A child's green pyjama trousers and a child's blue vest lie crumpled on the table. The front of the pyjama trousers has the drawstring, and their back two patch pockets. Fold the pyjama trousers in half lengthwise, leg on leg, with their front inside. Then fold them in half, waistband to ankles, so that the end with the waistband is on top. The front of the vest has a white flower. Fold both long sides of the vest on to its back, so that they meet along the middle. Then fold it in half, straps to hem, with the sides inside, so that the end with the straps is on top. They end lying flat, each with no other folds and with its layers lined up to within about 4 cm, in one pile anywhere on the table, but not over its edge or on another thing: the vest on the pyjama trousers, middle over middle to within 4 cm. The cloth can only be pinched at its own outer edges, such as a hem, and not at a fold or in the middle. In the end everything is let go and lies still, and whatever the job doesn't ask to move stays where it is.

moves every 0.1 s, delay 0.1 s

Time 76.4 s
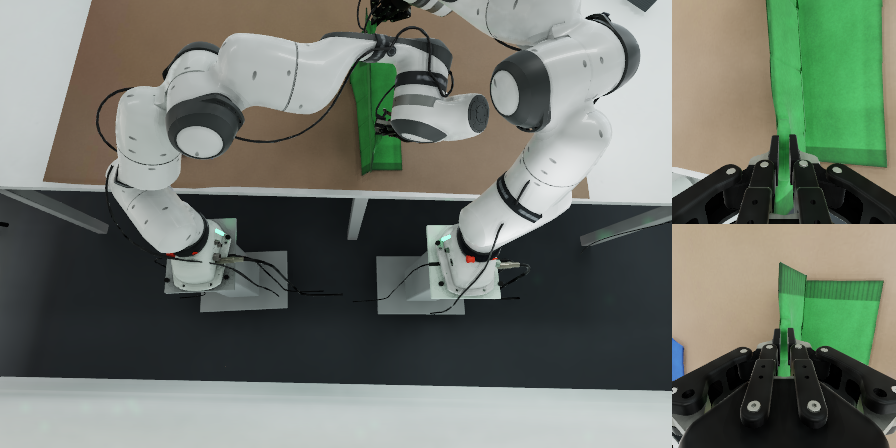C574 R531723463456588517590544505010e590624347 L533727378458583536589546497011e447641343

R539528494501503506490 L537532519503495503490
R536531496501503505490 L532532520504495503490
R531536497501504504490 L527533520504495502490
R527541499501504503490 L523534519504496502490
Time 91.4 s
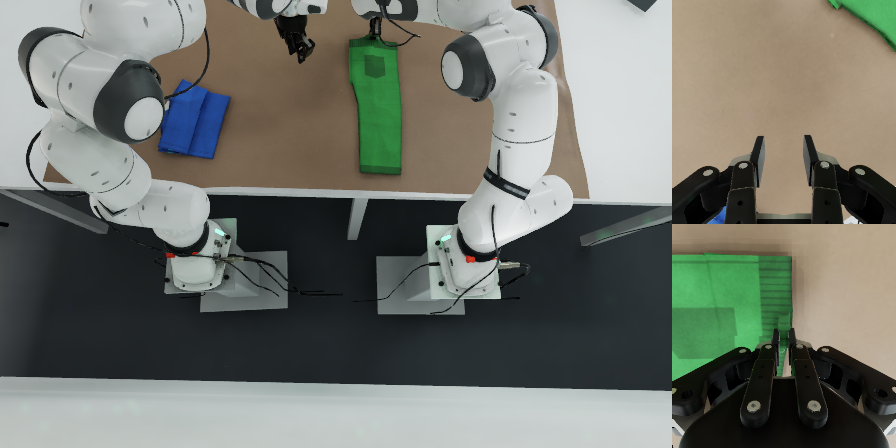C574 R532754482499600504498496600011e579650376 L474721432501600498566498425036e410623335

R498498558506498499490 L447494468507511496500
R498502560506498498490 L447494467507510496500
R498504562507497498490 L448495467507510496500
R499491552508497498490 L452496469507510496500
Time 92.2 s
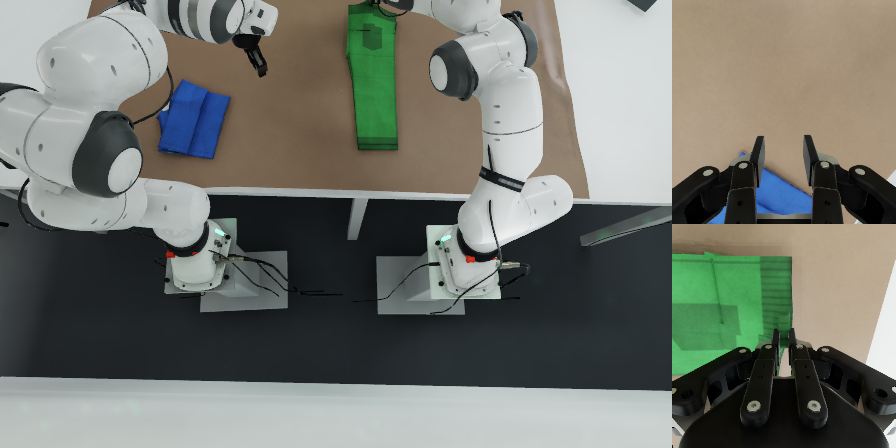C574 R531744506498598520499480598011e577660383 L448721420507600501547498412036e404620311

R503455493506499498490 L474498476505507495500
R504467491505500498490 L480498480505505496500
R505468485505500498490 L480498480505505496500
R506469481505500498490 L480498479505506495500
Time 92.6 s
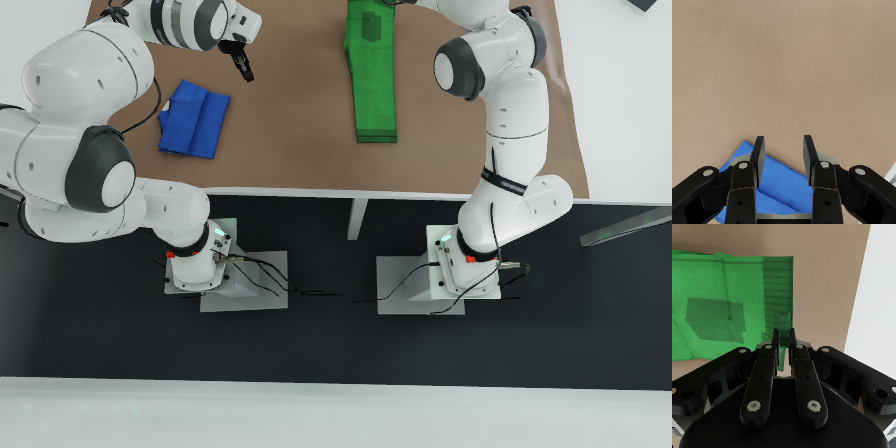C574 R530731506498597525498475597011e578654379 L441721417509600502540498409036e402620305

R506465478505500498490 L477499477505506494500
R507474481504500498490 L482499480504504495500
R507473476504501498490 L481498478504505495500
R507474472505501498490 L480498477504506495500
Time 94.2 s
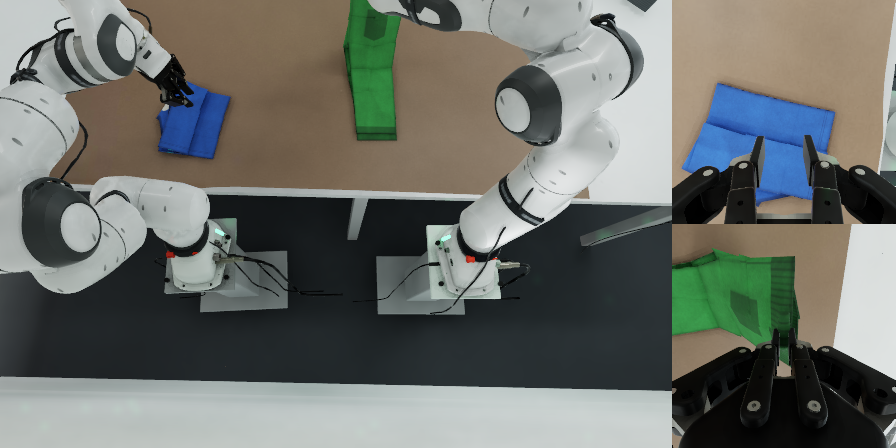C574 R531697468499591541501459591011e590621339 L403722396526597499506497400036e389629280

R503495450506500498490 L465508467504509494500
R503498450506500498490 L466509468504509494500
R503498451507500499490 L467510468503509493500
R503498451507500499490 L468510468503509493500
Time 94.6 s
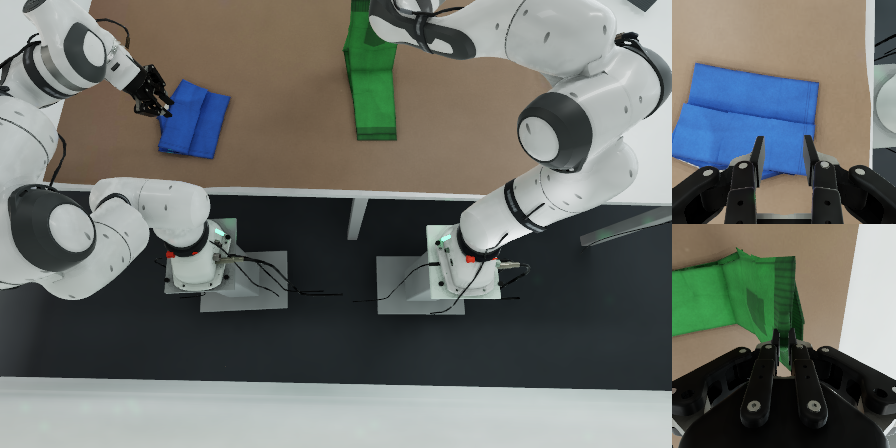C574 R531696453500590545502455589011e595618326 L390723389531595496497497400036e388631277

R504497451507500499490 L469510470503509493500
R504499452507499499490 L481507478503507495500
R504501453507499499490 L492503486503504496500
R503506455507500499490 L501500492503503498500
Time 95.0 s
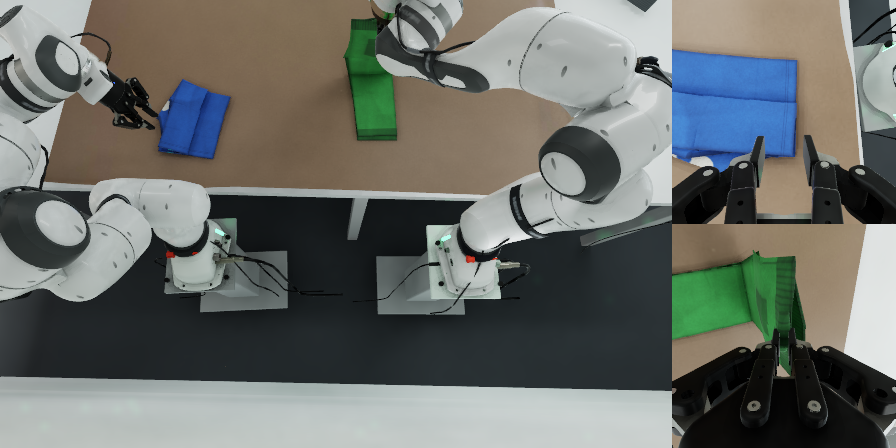C574 R531698439500588548502452588011e601617315 L380726382536593494490497401036e387632275

R503510456506500499490 L504499494503502499500
R502514459506500499490 L504499495503502499500
R502517461506500499490 L504499495503502499500
R502519463506500499490 L505499495503501499500
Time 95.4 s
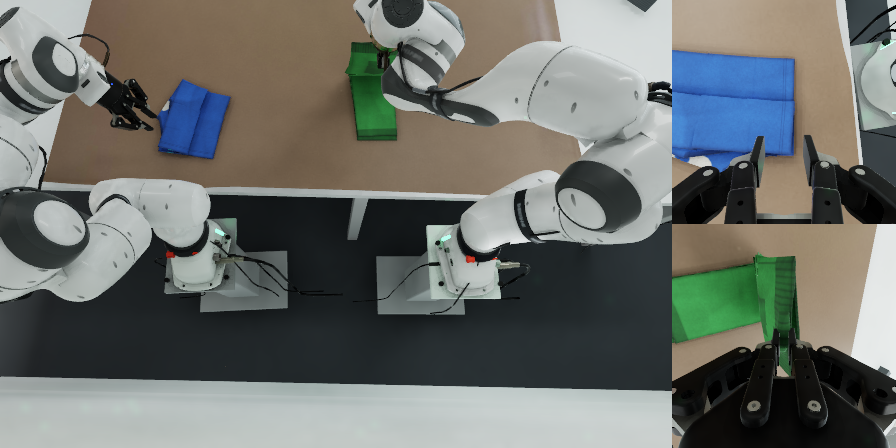C574 R531703425501586551503449586011e605618304 L379726382536593494489497401036e387633274

R501519464506499499490 L506500496
R501519465506499499490 L506501497
R501520466506499499490 L506502499
R501522469506500499490 L504502501
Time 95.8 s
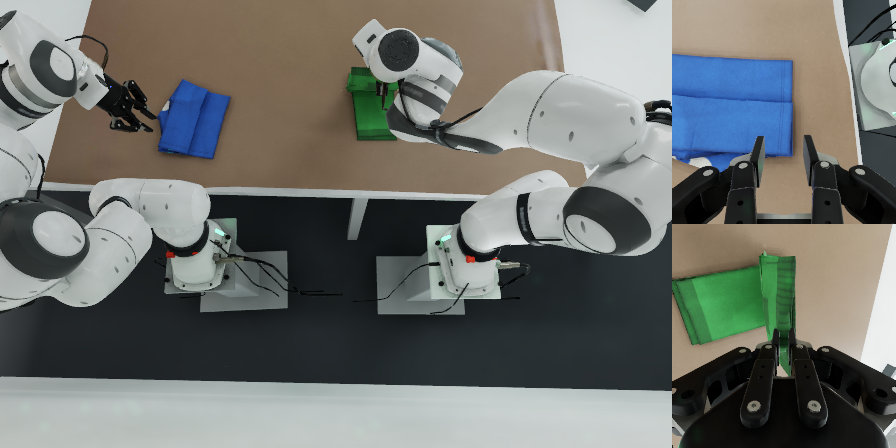C574 R531713413502585553503447585011e607619298 L380726380537593495488500401036e386635271

R500524472506500500490 L502501502
R499527478505500500490 L500501503
R499530483504500500490 L498501503
R500532488504500499490 L498501503
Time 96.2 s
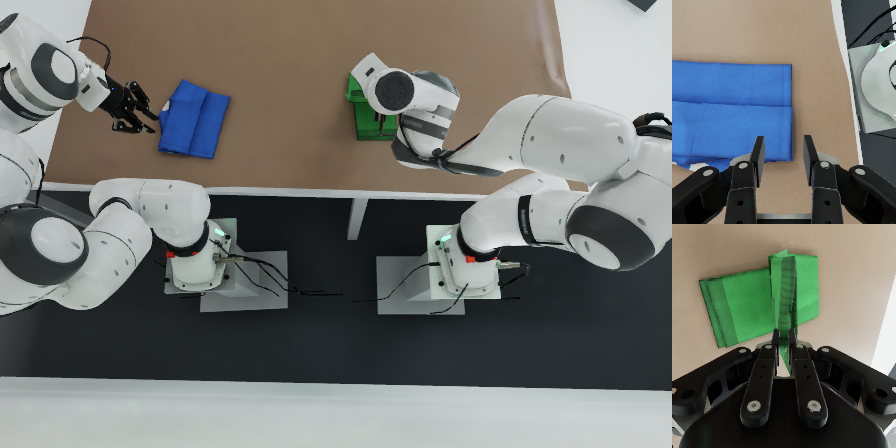C574 R532724402502584554504446584011e607620294 L381726380538593496487501401036e386636270

R499534491504500499490 L498501503
R497537493503500499490 L498501502
R494540493 L498501502
R492543493 L498501501
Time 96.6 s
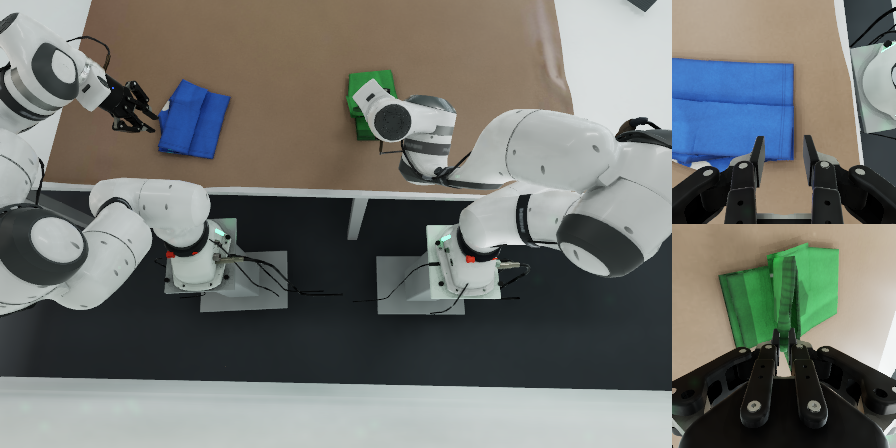C574 R534735396503582557505443582011e603620293 L381726380537593496488501401036e386636270

R490544493
R489532497
R487518502
R486506506499499501525
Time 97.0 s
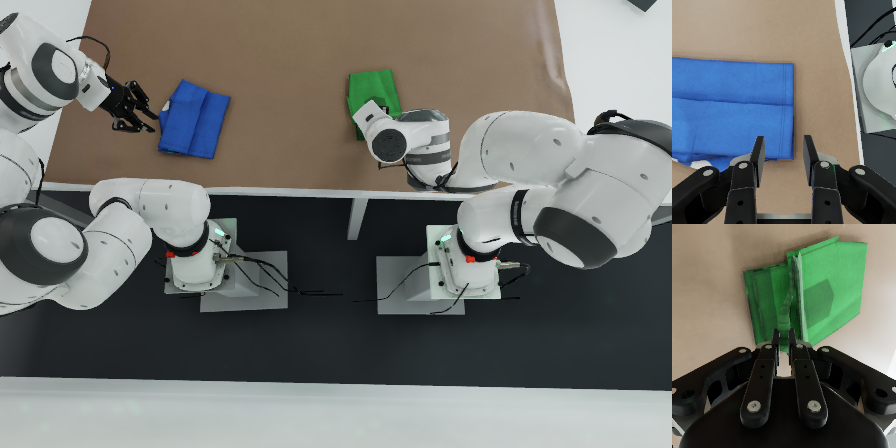C574 R535747392505581558504442581011e595620295 L381726380537593496488501401036e386636270

R486500508500498501525
R485498508500498501525
R485498508500498501516
R487499507
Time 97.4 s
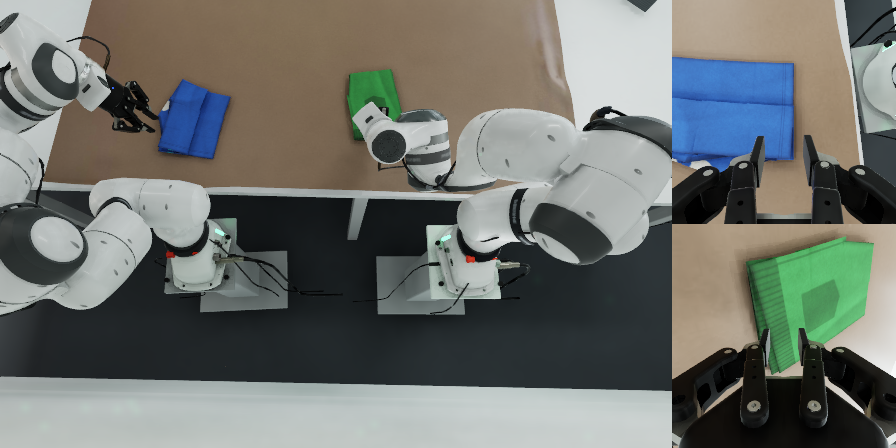C574 R534748392504582558504442581034e594619297 L381726380537593496488501401036e386636270

R490500505
R494502502
R497502500
hold
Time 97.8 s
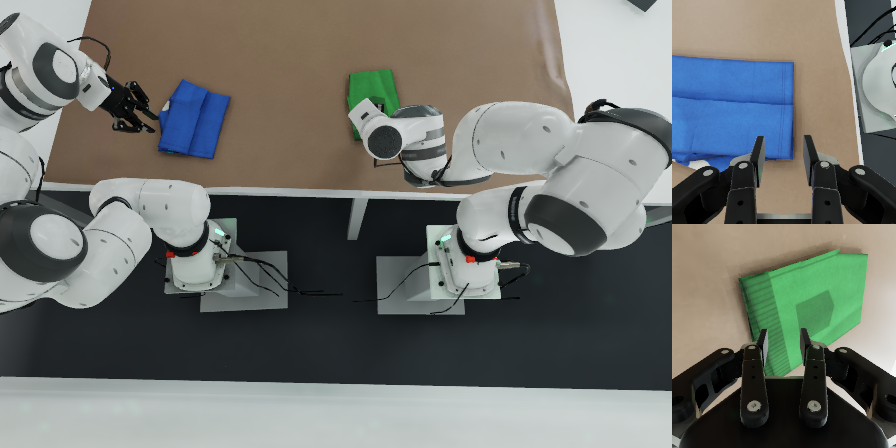C574 R531747394503582557504443582036e592619299 L380726381537593496488500401036e386635271

hold
R502498500
R502498500
R502489493
R502480486
R502469477
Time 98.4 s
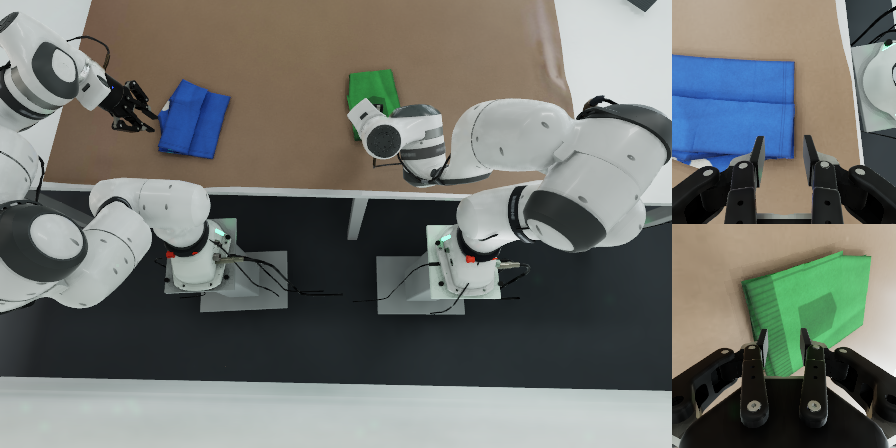C574 R531748393503583556504444583036e593619300 L380726381537593496488500401036e386635271

R504458471
R508459472503499499500
R516454481500499500500
R524452490496500500500e566513472
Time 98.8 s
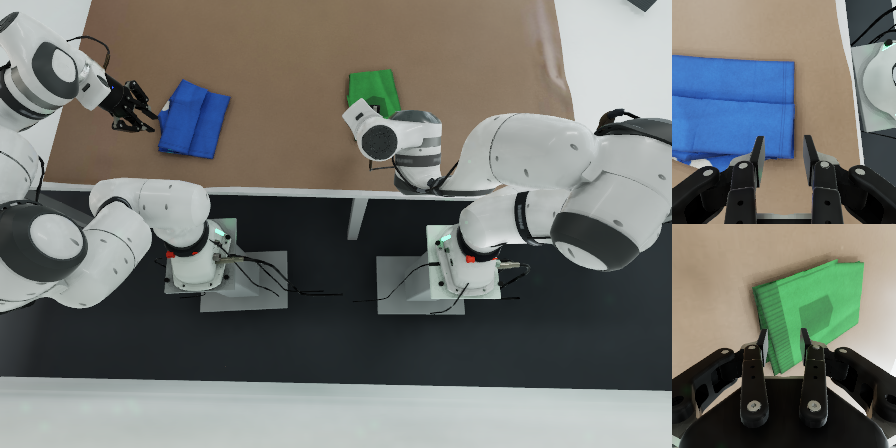C574 R528740388503583556504444583036e602620294 L380726381537593496488500401036e386635271

R524460496494500500500e557512482
R526470504489499501500
R526481510485498501500
R528487517482498501500
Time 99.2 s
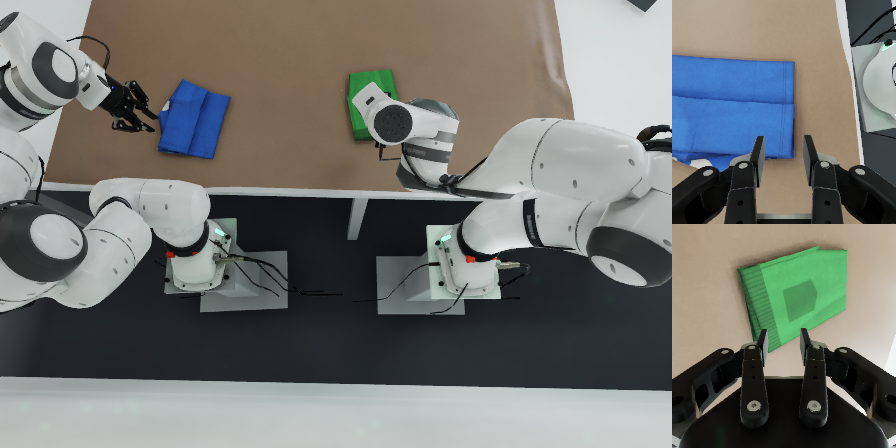C574 R534728390503586552505448585036e614622290 L380726381537593496488500401036e386635271

R528489521481499501500
R525491521480498501500
R522494520479498501500
R519496520478497501500
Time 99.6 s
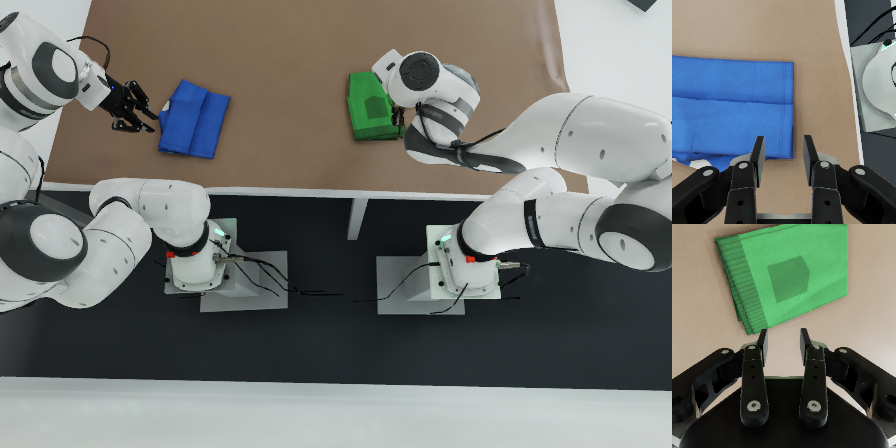C574 R545724399503592539507461592036e618621294 L380726381537593496488500401036e386635271

R517498521477497501500
R514499520478497502500
R510500518480497502500
R505501513482497502500
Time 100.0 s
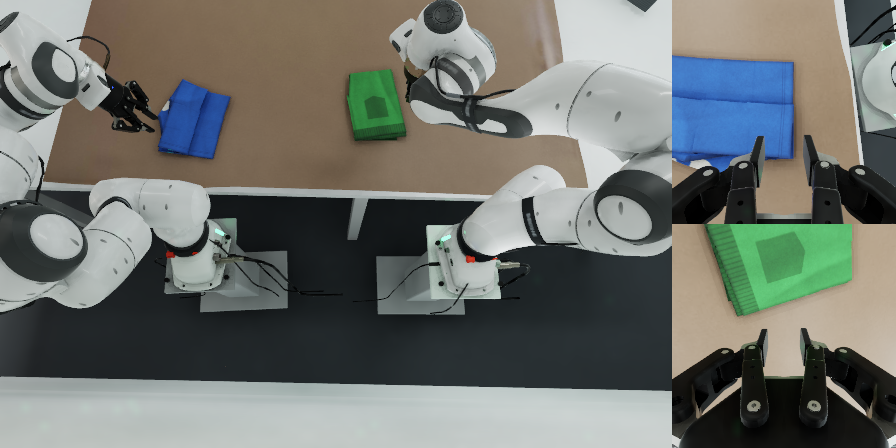C574 R553721408502597523507477597036e618619302 L380726381537593496488500401036e386635271

R499503505486497501500
R496503501487497501500
R496502498488496502500
R497501498489496503500
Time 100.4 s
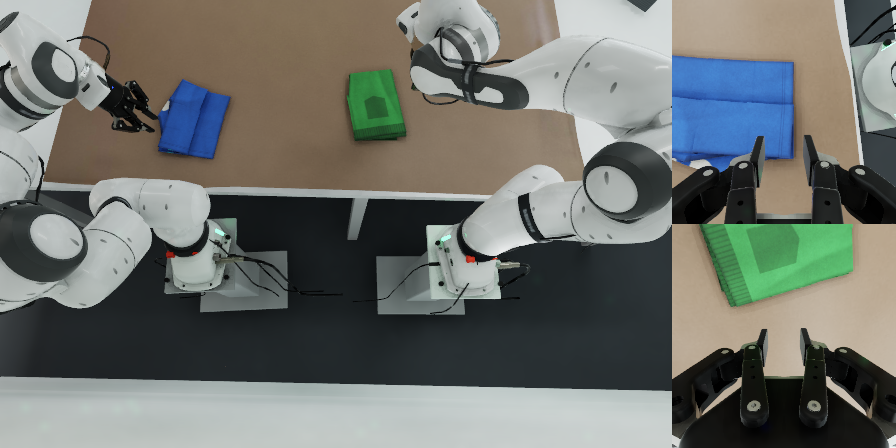C574 R557721414503599514508486599036e615618308 L380726381537593496488500401036e386635271

R498500498489496503500
R497501497490496503500
R496501497490496503500
R495501497490497503500
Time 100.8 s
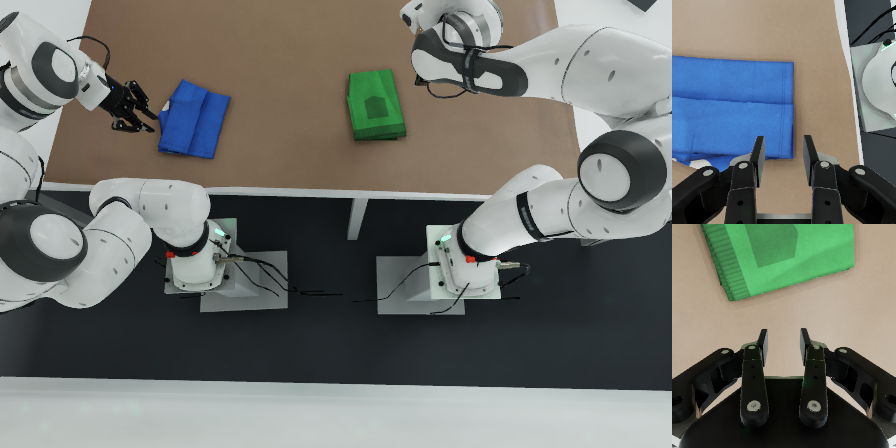C574 R559720416503600509508491599036e614618311 L380726381537593496488500401036e386635271

R494501496490497503500
R493502494491497503500
R491503492493496503500
R490503490494496503500
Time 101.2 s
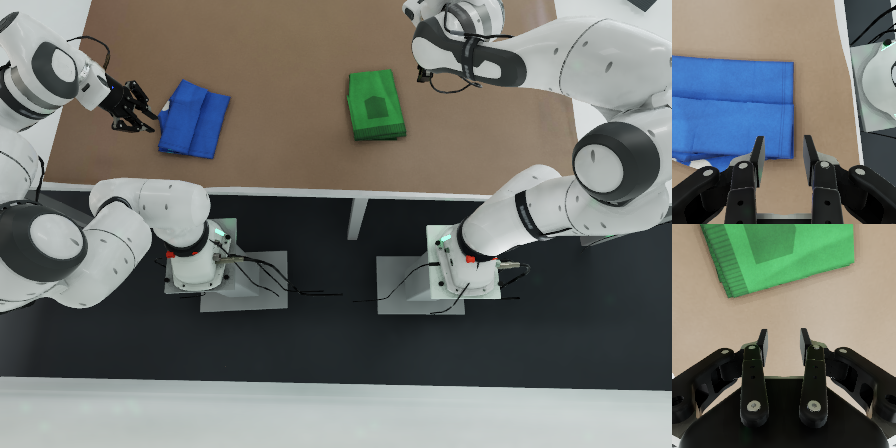C574 R561720418503600505508494599036e612617314 L380726381537593496488500401036e386635271

R490503489494496503500
R492501491495497503500
R495500495497498502500
R498500498
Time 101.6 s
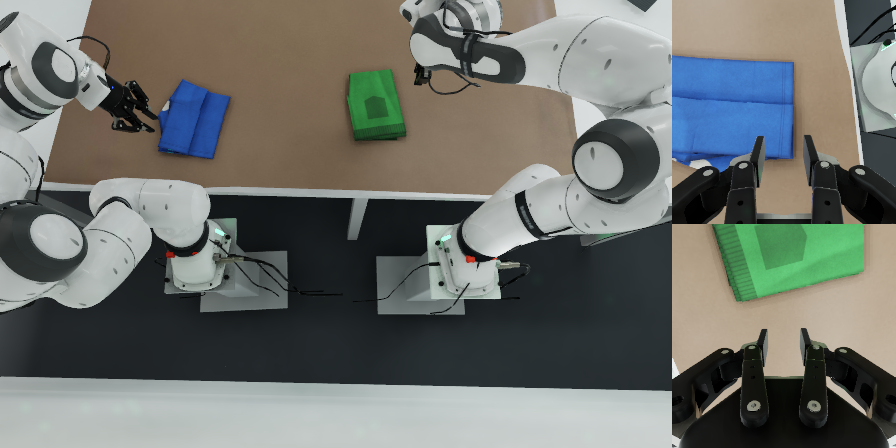C574 R558720416501600501506499600036e612617315 L380726381537593496488500401036e386635271

hold
hold
hold
R487502496500501502500 L502514498
R473502491500501504500 L503528497
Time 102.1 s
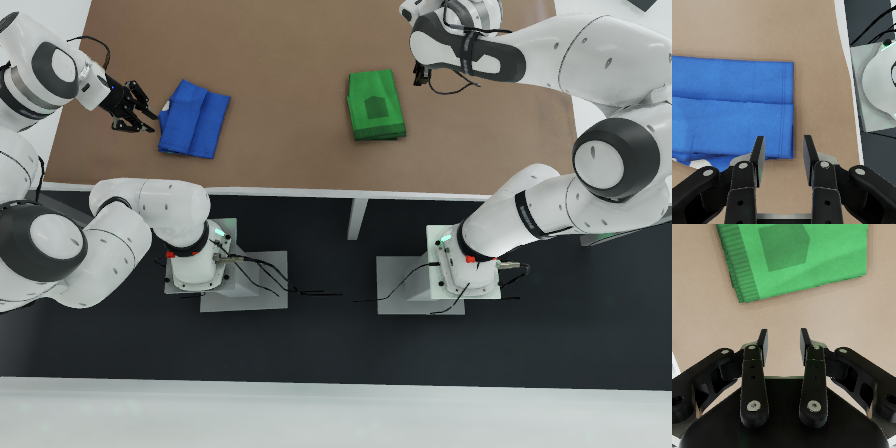C574 R558720415500600500505500600036e612617315 L380726381537593496488500401036e385635271

R462503488500501505500 L504542496
R455504488502502505500 L504552495
R453505489503503505500 L505556495
R453506489503504505500 L505556495501501502500
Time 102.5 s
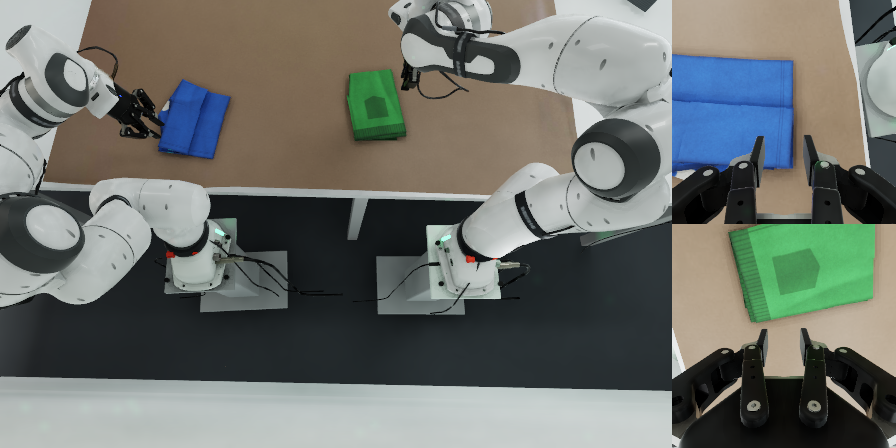C574 R547721411495600498504502600036e612617316 L382735380538592495488500401036e385634273

R454506488502504506500 L505550496
R455506488502504506500 L506544498
R456505489502504506500 L506536499
R456505489503505506500 L505531500
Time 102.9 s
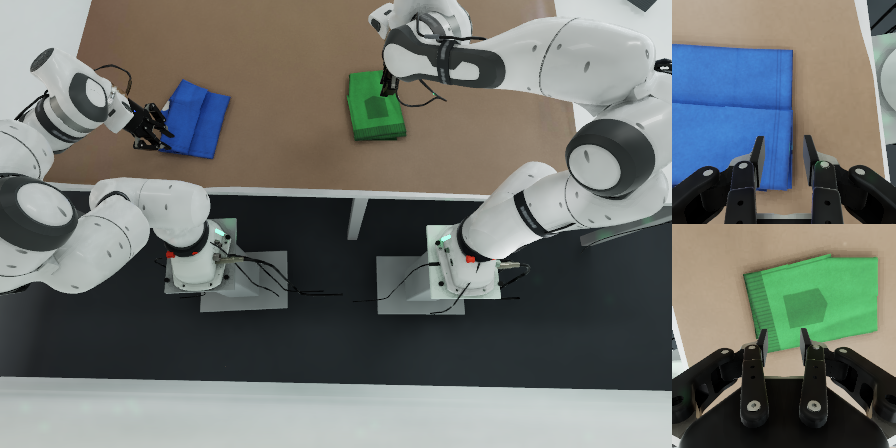C574 R533722407489599498505502600036e609617318 L383748379538592495489500401036e384631279

R455505489503505506500 L503522500
R454505488503505506500 L501515499
R454505488502504506500 L501510500
R454504488502504506500 L501507500
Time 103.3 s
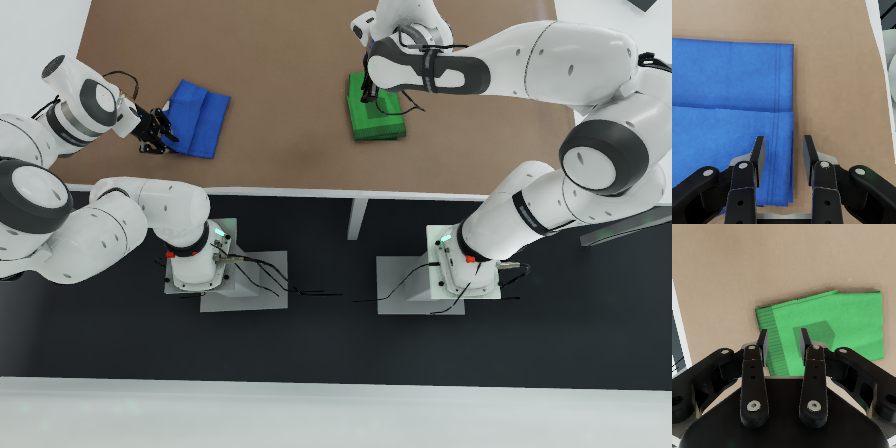C574 R520723403483598499506502600036e606617319 L384753379538592494488499401036e382629283

R454504489502504506500 L501506500
R454504490502505506500 L501506500
R453504490502505507500 L502505500
R453503490502505507500 L503503500
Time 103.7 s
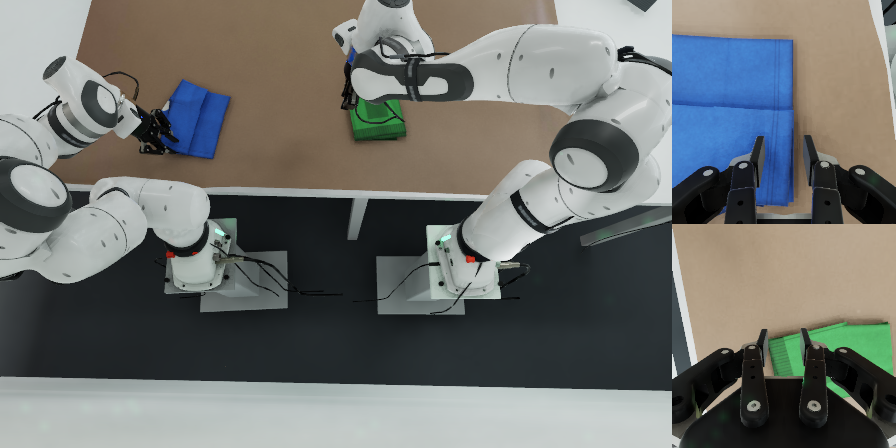C574 R507724398477597500507502600036e602617321 L384755379537593495488499401036e382629284

R453503490503504507500 L502501500
R453503490503504507500
R455503490502504506500
R460502491502505506500
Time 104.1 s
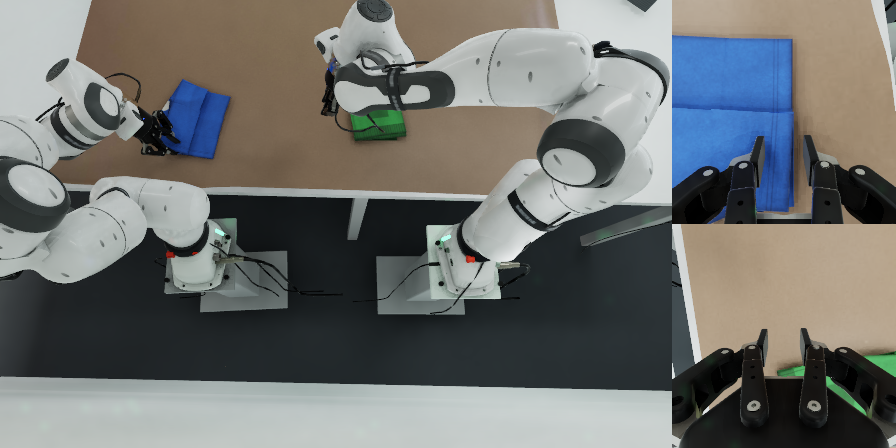C574 R493726394471596501508501600036e596617323 L384756378536593495487500401036e381629284

R466501494502505505500 L501498501
R477500498501504504500 L501498501
R481500498501504503500 L501498501
R483499499501504503500
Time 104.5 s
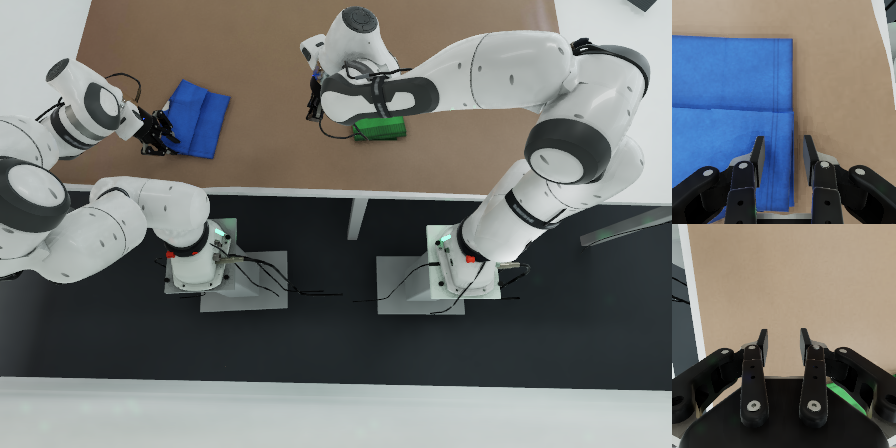C574 R485727391468595502510501600036e592618325 L384756378536593495487500401036e381629284

R483498498502504504500
R483498498502503504500 Le495503496
R484499498502503504500 Le494503496
R485499498501503503500 L501498501
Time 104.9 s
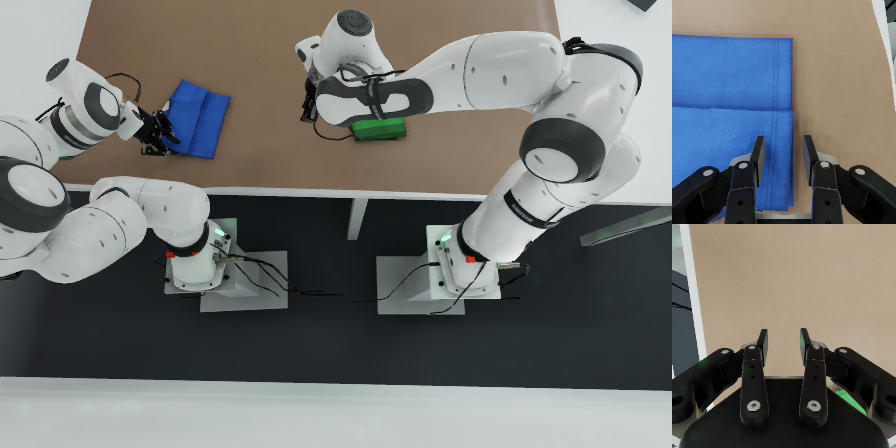C574 R481727391466594503510501599036e590618326 L384756378536593495487500401036e381629283

R486499498501503503500 L501498501
R486499499501504503500
R489498500501504503500
R491498500501504502500
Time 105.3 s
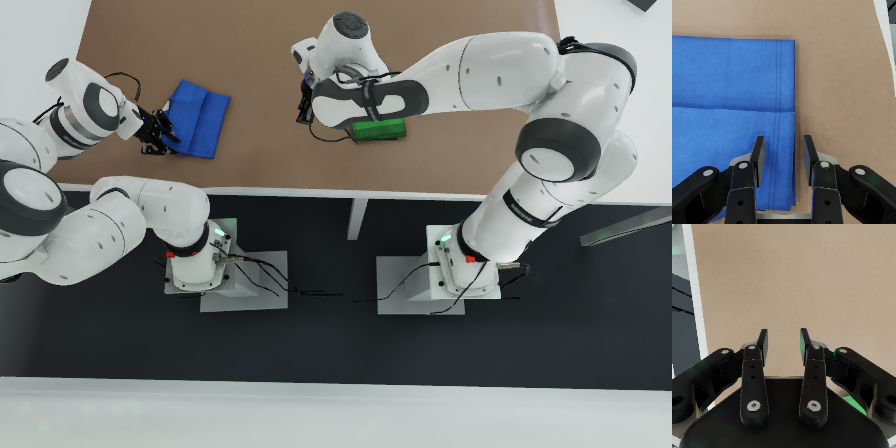C574 R478727390465594502510501599036e589619326 L384755379537593496488501401036e380630282

R494497501501503502500
R495497501502503502500
R495497501502503502500
R496498501502503502500
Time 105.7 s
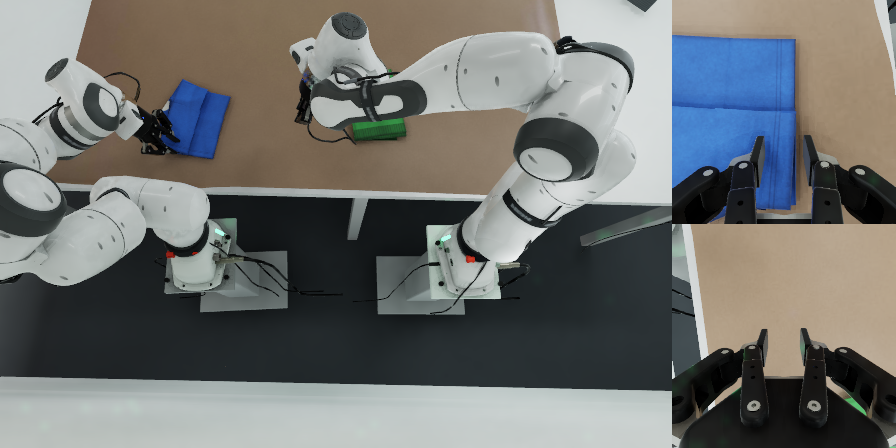C574 R477727390464593503511501599036e588619326 L384755379536593496488501401036e380630282

R497499500
hold
R502501501
R504501501
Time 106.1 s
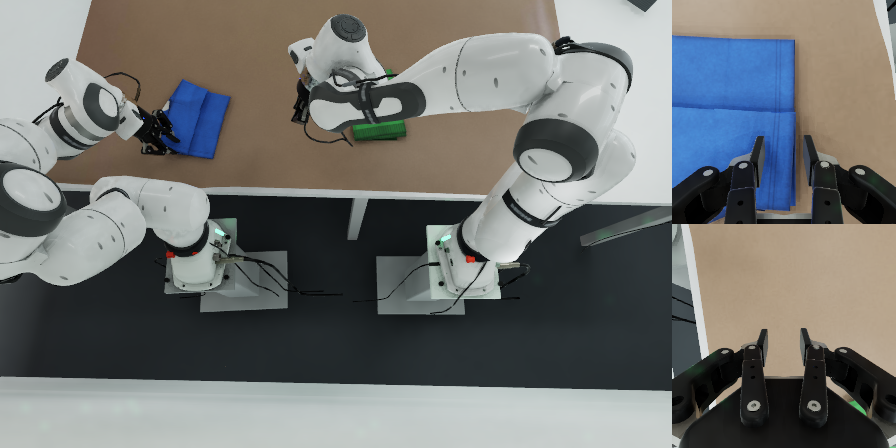C574 R475726390463593504513501599036e588619326 L384755379537593496487501401036e380630282

R504501501
R504500501
R504500501
R503499501
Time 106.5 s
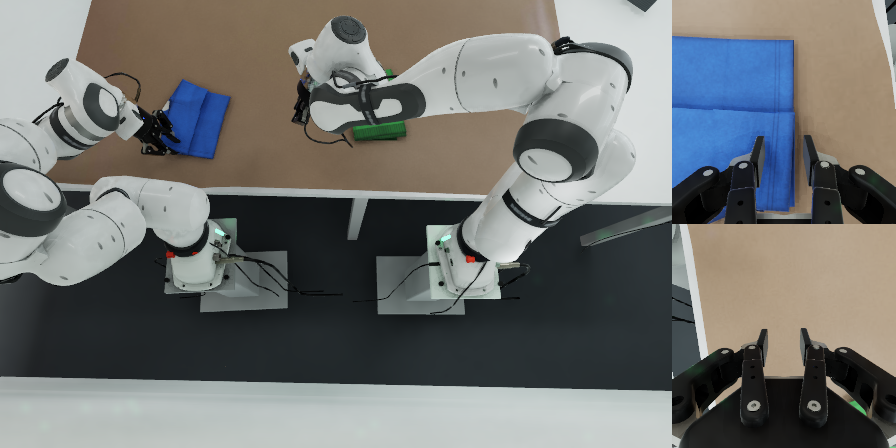C574 R476727390463593505513500599036e588619326 L384755379537593496487500401036e380630282

R502498501
R502498500
R501498500
R501498499
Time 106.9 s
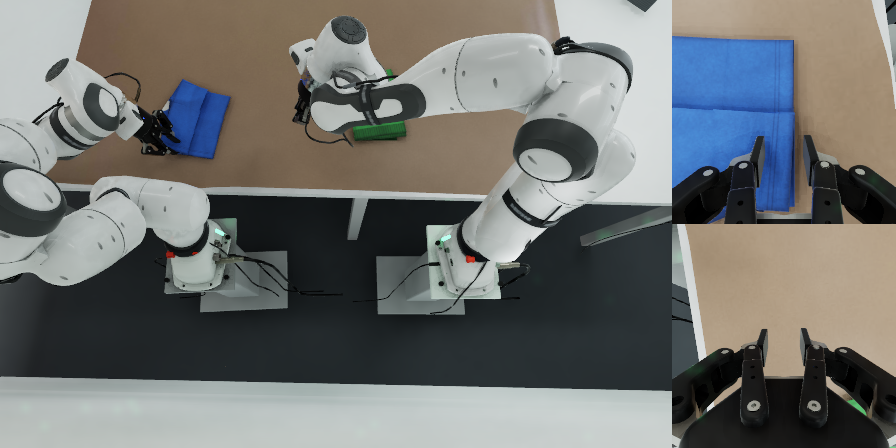C574 R476727390463593505513500599036e588619326 L384755379537593496487500401036e380630282

R501498499
R501498499 L500503500
R501498499 L500506500
R501498499 L500507500
R501498499 L500506501
R501498499 L499505502
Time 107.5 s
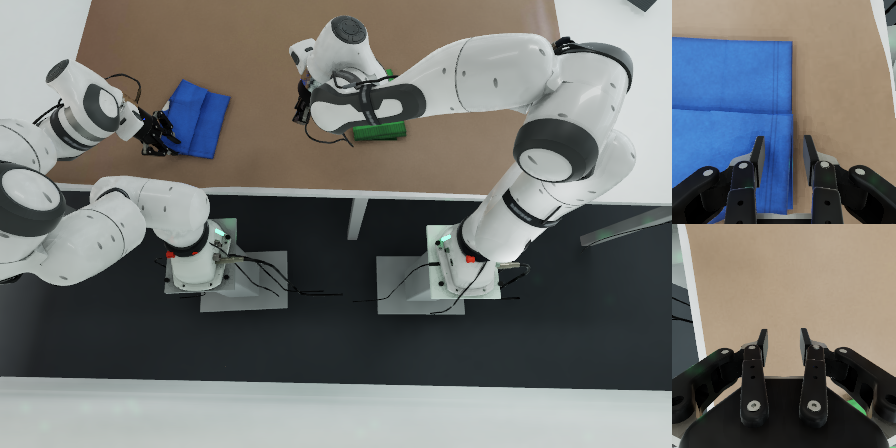C574 R476727390463593505513500599036e588619326 L385756378537593495488500401036e380630282

L498505502
L498504502
L497504502
L497504502
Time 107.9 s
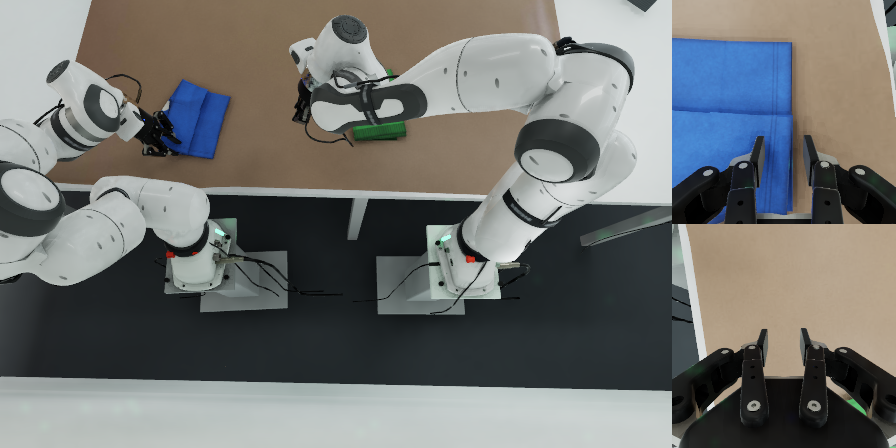C574 R476726390463593505513500599036e588619326 L385756378537593496488500401036e380630282

L498504501
L498504500
L498503500
L498503500
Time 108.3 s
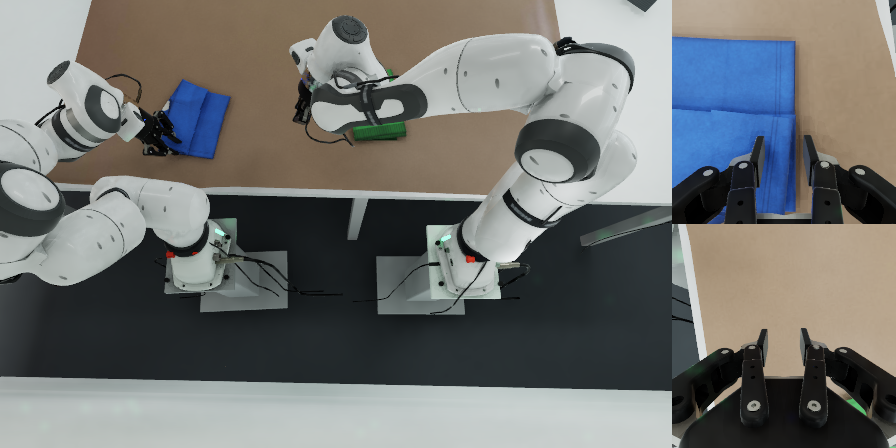C574 R476727390463593505513500599036e588619326 L385756379537593497488501401036e380630282

L498503499
L498502499
L498501499
L498501500
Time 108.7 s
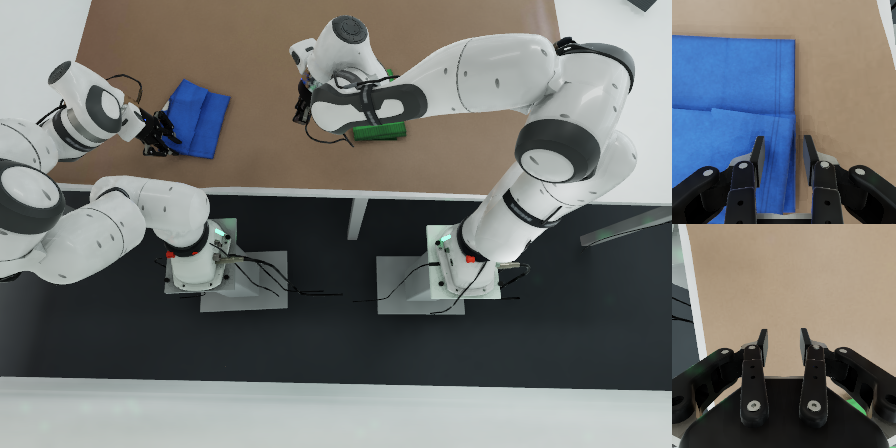C574 R476727390463593505513500599036e588619326 L385757379537593496488501401036e380629283

L498501500
L498501500
hold
hold
hold
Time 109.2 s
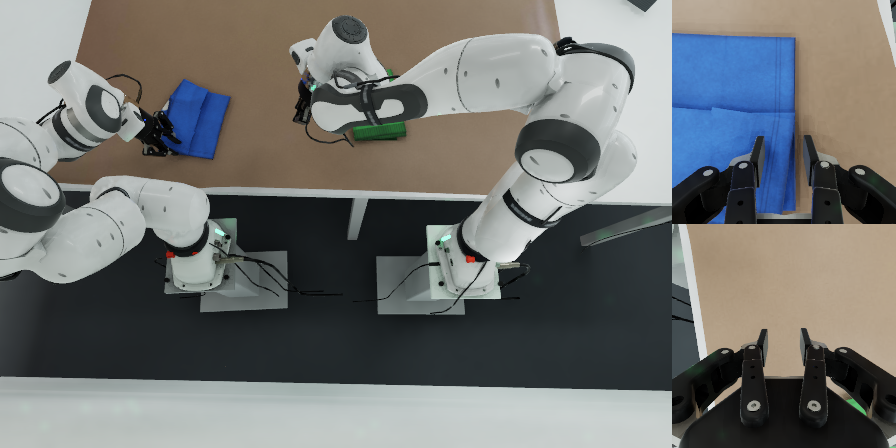C574 R476727390463593505513500599036e588619326 L384757379536593496487501401036e380629284

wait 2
L501503499
L501506499
L501507499
L501507499
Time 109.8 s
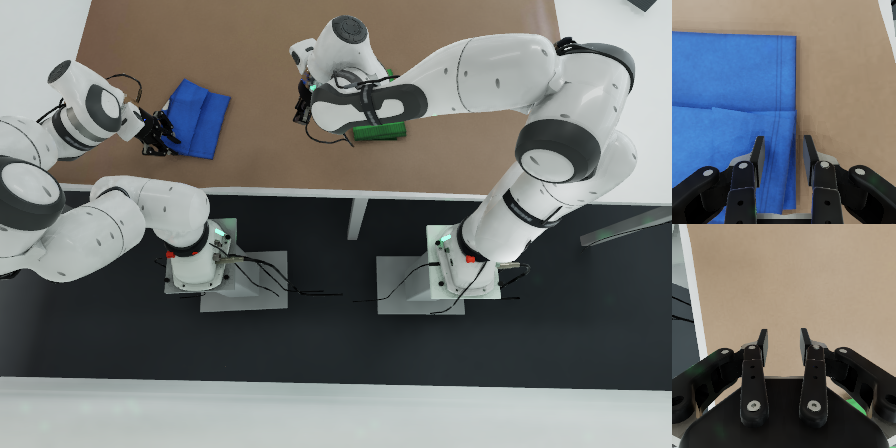C574 R476727390463593505513500599036e588619326 L384757379536593496487501401036e380629284

L501507498
L501506497
L501506497
L501506496
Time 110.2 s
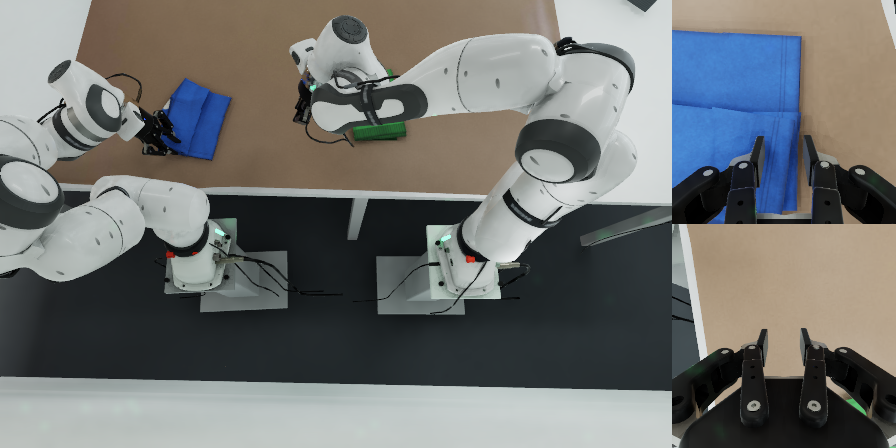C574 R476727390463593505513500599036e588619326 L384757379536593496487501401036e379629284

L501506496
L501506496
L501506496
L501506496
L502506496
L502506496
L501506496
L502506496
L502499496
L502491496
L502491496498500499463
L502492497499500499463
L502492498499499499464
L503493498499499499478
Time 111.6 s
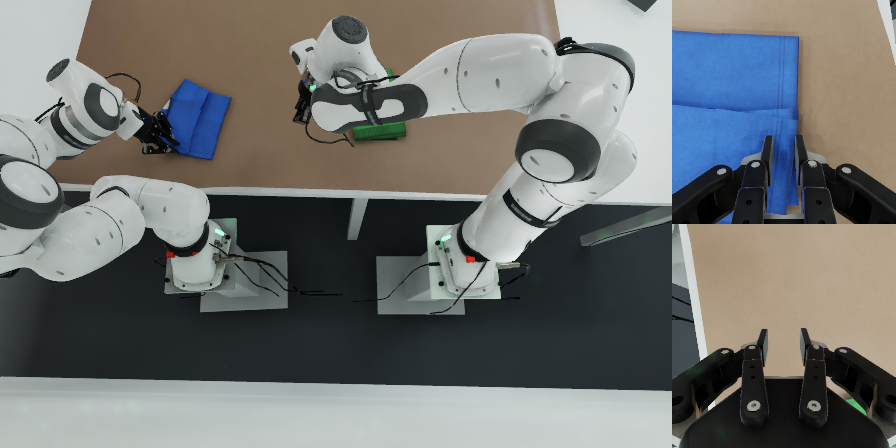C574 R476727390463593505513500599036e588619326 L384756379537593495486500401017e379629285

L503494500500499500488
L503494500500499500488
L502494500500499500488
L502494500
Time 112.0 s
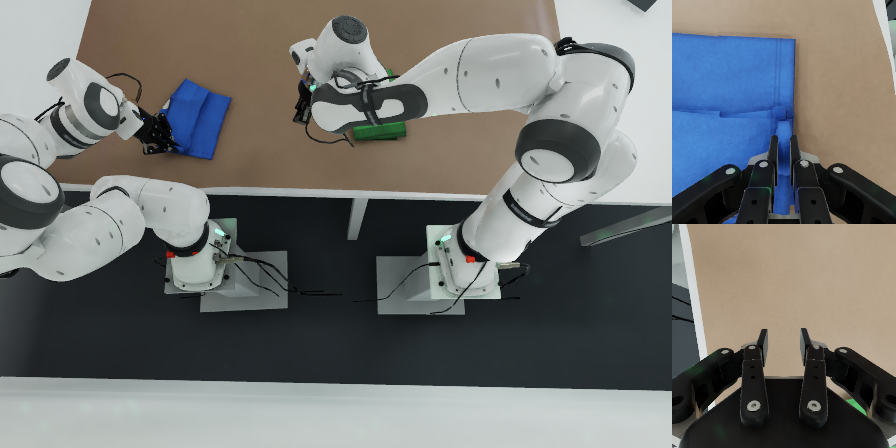C574 R476727390463593505513500599036e588619326 L384756379536593494486499401012e379629285

L501494500
L501495500
L501495500
L502496501
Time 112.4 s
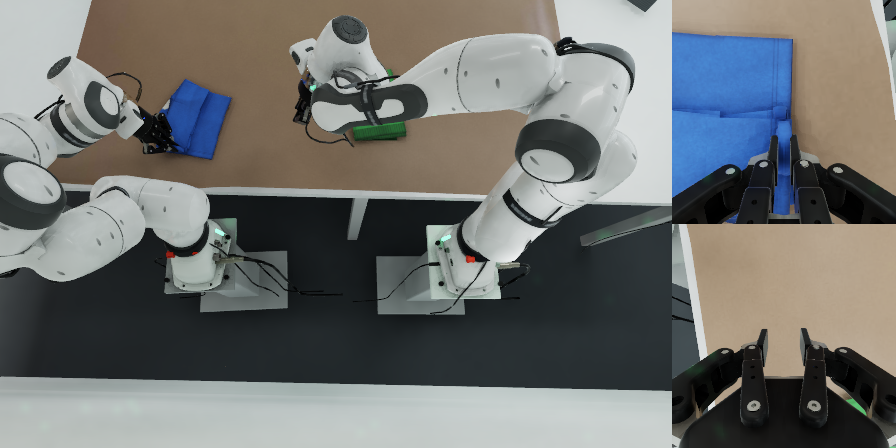C574 R476727390463593505513500599036e588619326 L384756378536593493486498401012e380629284

L503496501
L503497501
L503498501
L502499500
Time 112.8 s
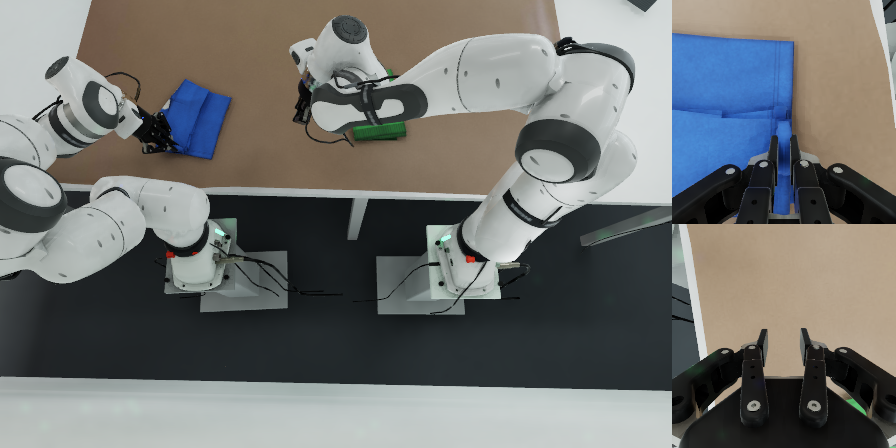C574 R476727390463593505513500599036e588619326 L384755379536593494487499401012e380629283

L502500500
L502501499
L501502499
L501502499
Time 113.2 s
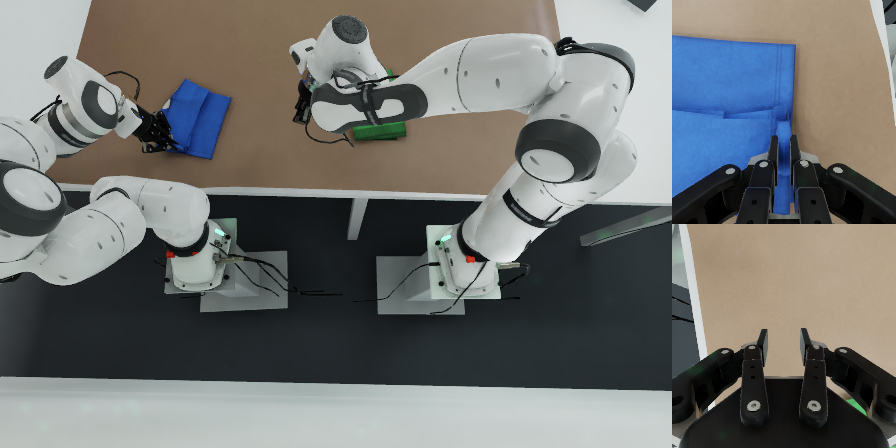C574 R476727390463593505513500599036e588619326 L384754379537593495487499401012e380629283

L501502499
L501502499
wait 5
R513500502499500499500 L511499506497492500490
R527500504499500498500 L522497510494485500490
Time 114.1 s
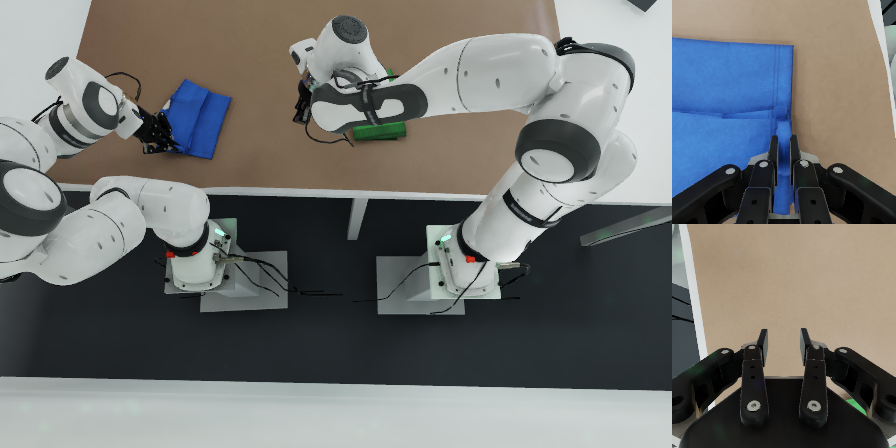C574 R476727390463593505513500599036e589619326 L385755378537593494488499401012e380629283

R539499505499500497500 L531496515492480501490
R548497505500499497500 L537496517490478501490
R552496503501498497500 L539497520490477500490
R553496501501498497500 L538499522490477500490
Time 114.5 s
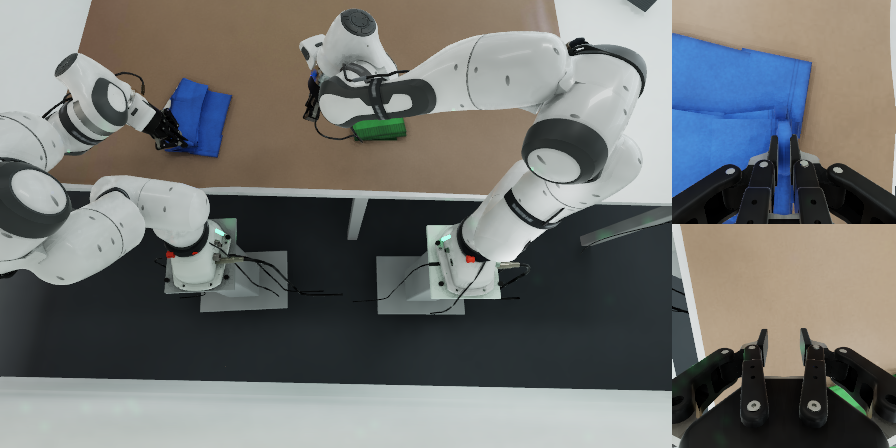C574 R485727392467594504515501599036e592618325 L393753382539592496510491401012e381629284

R552497500501497497500 L536501524491477500490
R551498499500497497500 L534504526491477500490
R550498500500497498500 L532507528492476500490
R550498500500497498500 L530509530492476500490
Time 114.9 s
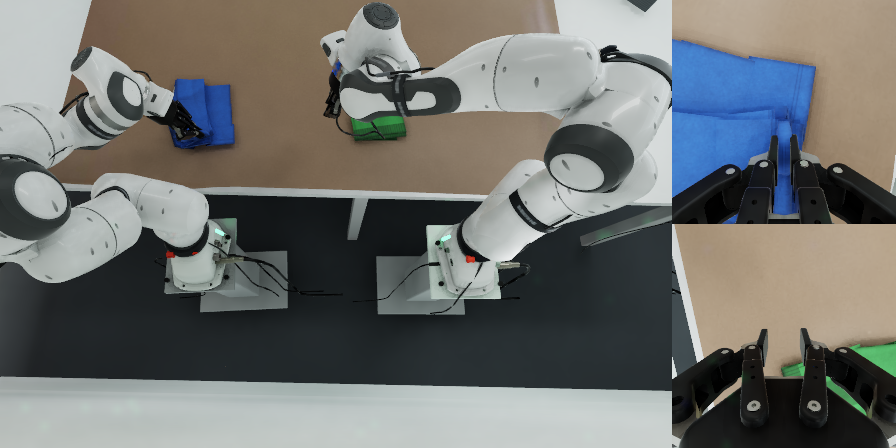C574 R497726394470595504515501599036e599617321 L403750387543591500533485407012e380628286

R550498500501497498500 L528511532493476501490
R550498500501497498500 L527511534494476502490
R549498499501497498500 L525512536495476502490
R549498499500497498500 L525511538496476503490
